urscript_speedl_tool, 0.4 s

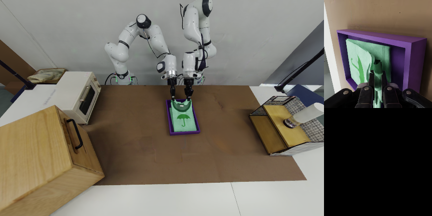R 115 730 599, 8 63 -77, -2 78 63, 12. L 235 724 603, 6 79 -61, 15 -61 -78, 12. Camera 799, 3 82 58, 100 -4 0

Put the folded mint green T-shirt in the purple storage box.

speedl(in_tool([0.000, -0.001, 0.001, 0.00, 0.00, 0.00]), a=5) # right
rq_move(255) # right
speedl(in_tool([-0.001, 0.000, 0.000, 0.00, 0.00, 0.00]), a=5) # left
rq_move(254) # left
